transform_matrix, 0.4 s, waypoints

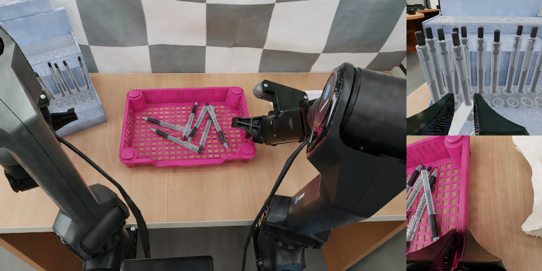R 239 -132 43, 50 34 -80, 4 -93 -37, 7. L 274 349 87, 88 38 -28, 40 -92 2, 20. Camera -192 1 581, 62 -3 -78, -2 -100 2
right matrix: 0.866 0.037 0.499 0.239 -0.156 -0.928 0.338 -0.132 0.475 -0.371 -0.798 0.043; gripper: 0.007
left matrix: 0.249 0.403 0.881 0.274 0.126 -0.915 0.383 0.349 0.960 0.015 -0.279 0.087; gripper: 0.020

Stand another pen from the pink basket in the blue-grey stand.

right matrix: 0.874 0.032 0.484 0.237 -0.156 -0.926 0.344 -0.131 0.459 -0.376 -0.805 0.041; gripper: 0.001
left matrix: 0.568 0.374 0.733 0.296 0.394 -0.906 0.157 0.224 0.723 0.199 -0.662 0.115; gripper: 0.060
